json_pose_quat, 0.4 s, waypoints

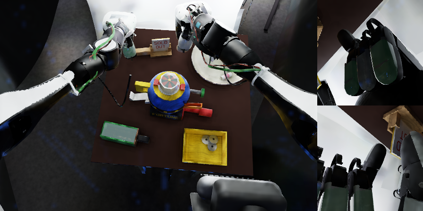R 597 -14 88, -14 68 -72, -99 -13 7, 24, tips 46 96 68, 47 47 72, 21 76 6, 35 74 -10, 48 73 -25. L 603 145 39, 8 -49 -87, 99 16 0, 36, tips 31 -101 74, 31 -38 76, 20 -73 13, 36 -71 1, 49 -73 -16. Camera 131 19 767, 35 3 -94, 7 -100 0
{"right": {"position": [0.597, -0.014, 0.088], "rotation": [0.222, -0.690, 0.621, 0.300], "gripper": 0.024, "thumb": [0.046, 0.096, 0.068], "index": [0.047, 0.047, 0.072], "middle": [0.021, 0.076, 0.006], "ring": [0.035, 0.074, -0.010], "little": [0.048, 0.073, -0.025]}, "left": {"position": [0.603, 0.145, 0.039], "rotation": [0.196, 0.627, 0.735, -0.168], "gripper": 0.036, "thumb": [0.031, -0.101, 0.074], "index": [0.031, -0.038, 0.076], "middle": [0.020, -0.073, 0.013], "ring": [0.036, -0.071, 0.001], "little": [0.049, -0.073, -0.016]}}

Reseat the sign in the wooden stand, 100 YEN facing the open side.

{"right": {"position": [0.602, -0.009, 0.079], "rotation": [0.187, -0.719, 0.619, 0.254], "gripper": 0.030, "index": [0.047, 0.048, 0.072]}, "left": {"rotation": [0.195, 0.627, 0.735, -0.168], "gripper": 0.042, "thumb": [0.031, -0.100, 0.073], "index": [0.031, -0.039, 0.076]}}
